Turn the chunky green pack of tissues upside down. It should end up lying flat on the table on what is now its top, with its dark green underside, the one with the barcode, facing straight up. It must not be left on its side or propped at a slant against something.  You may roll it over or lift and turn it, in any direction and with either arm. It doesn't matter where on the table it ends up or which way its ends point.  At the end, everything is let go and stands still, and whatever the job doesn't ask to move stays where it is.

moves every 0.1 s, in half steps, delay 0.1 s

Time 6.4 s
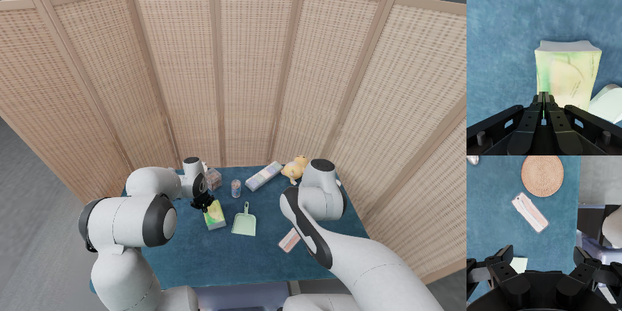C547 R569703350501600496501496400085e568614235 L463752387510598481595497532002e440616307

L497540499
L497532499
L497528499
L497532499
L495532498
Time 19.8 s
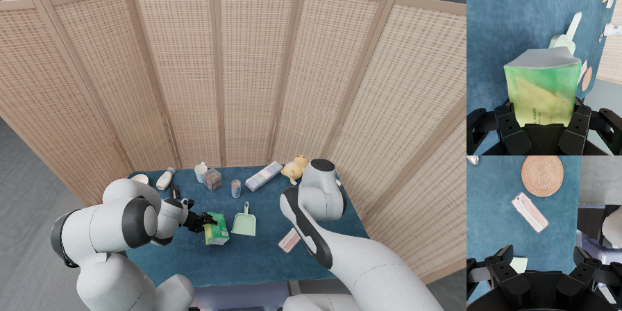C547 R569703350501600496501496400085e568614235 L475754365578562499562423514064e429615302

L515524509500500485490
L511518515499500487521
L506516517500500491521
L504520518499500494521
L501526517499500494515
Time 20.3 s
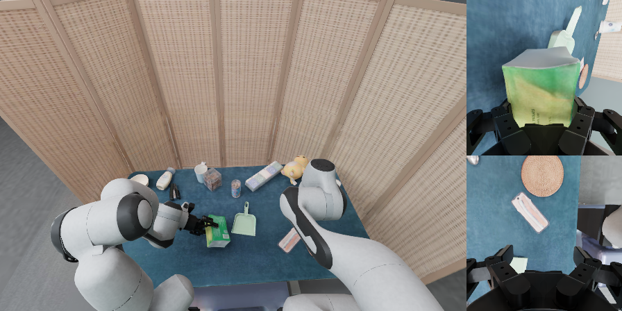C547 R569703350501600496501496400085e568614235 L476757364581558499558419513075e425618306

L495532513499500494506
L489540509
L484544507
L479546507
L471542504
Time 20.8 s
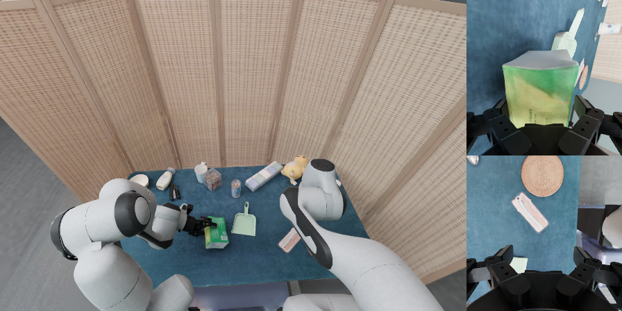C547 R569703350501600496501496400085e568614235 L474760364582557500556418513085e422620309

L463536501
L449522499
L438510495
L435478492
L436448489
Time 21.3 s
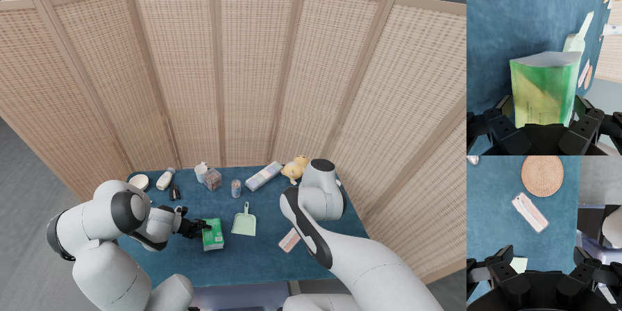C547 R569703350501600496501496400085e568614235 L466763363582557500557419514085e419621309

L448408491496502502500
L461378491494502511500
L480366489490504522500
L494366483488504527500
L504392479488504527500
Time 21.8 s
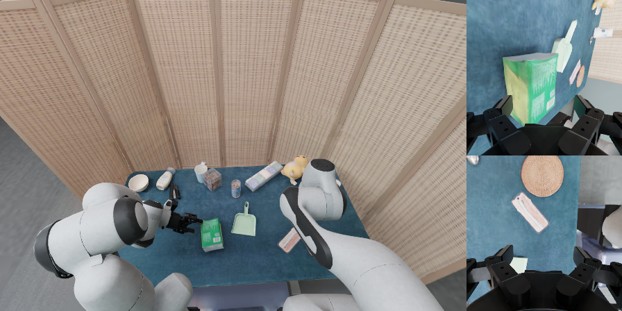C547 R569703350501600496501496400085e568614235 L458748364581558501558419513085e426614298

L509420476487504525500
L509454476489502518500
L506480480490502511500
L505494482491502504500
L504500485490502502500
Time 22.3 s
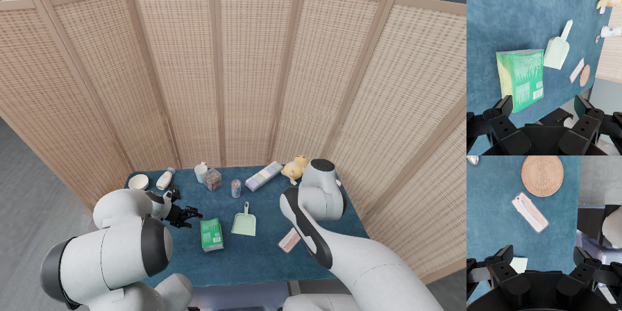C547 R569703350501600496501496400085e568614235 L458735363574568500567427514085e443608285

L506500489491502500500
L505500491491502500500
L506498493491502500500
L504498494491502500500
L504498494491502500500
L504498494492502501500
L504498494492502501500
L504498494492502501500
L504498494492502501500
L504498494492502501500
L505496496494502501500
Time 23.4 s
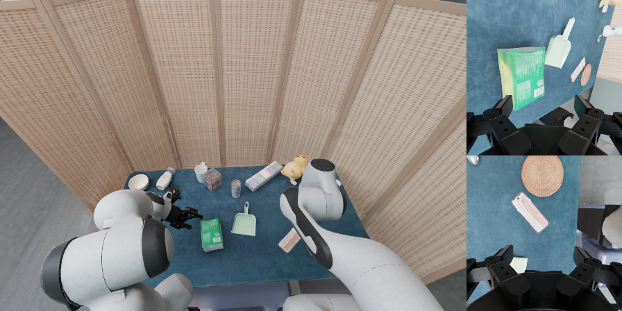C547 R569703350501600496501496400085e568614235 L458736362573568499568428516085e443608284

L504496498
L501494502
L499494503
L499494503
L499494503
L500494504
L500494504
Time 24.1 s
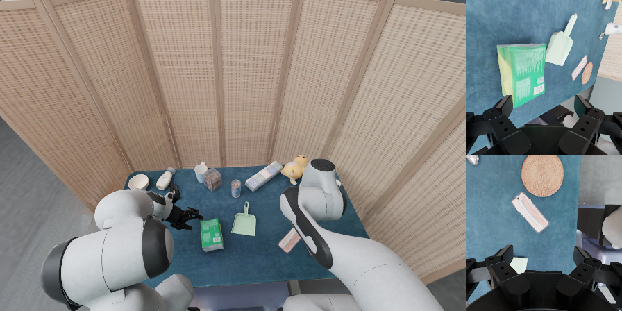C547 R569703350501600496501496400085e568614235 L459736361573568497568429517085e444608284

L500496504
L499498503
hold
hold
hold
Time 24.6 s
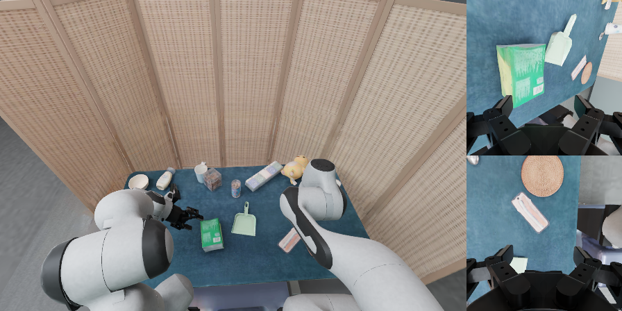C547 R569703350501600496501496400085e568614235 L459736361573568497568429517085e443608284

hold
hold
hold
hold
hold
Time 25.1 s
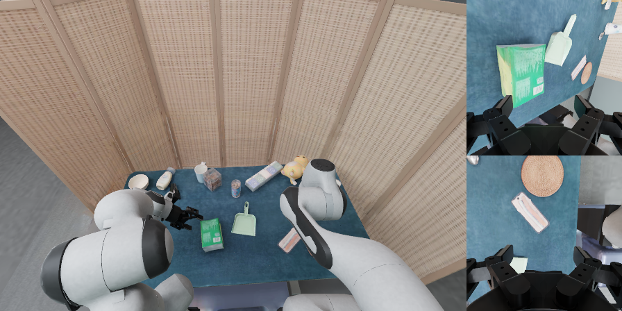C547 R569703350501600496501496400085e568614235 L459735361573568497568429517085e443608284

done
